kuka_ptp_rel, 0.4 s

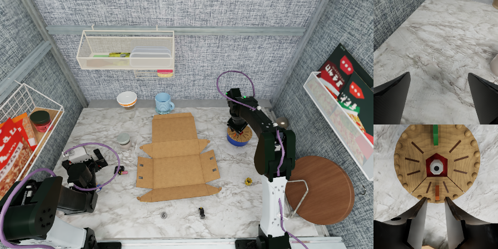R joints 8 129 115 -58 25 53, 493 -285 92, 32 -38 -87, -76 -65 0, 26. L joints 7 91 10 72 -17 -5, 346 399 92, 90 41 -14, 42 -91 4, 85. Camera -76 -17 806, 65 -2 -76, -2 -100 1

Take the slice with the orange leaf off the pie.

R: PTP_REL {A1 -0.10, A2 0.28, A3 -0.55, A4 0.84, A5 -0.04, A6 -0.10}
R: GRIP(25.6)
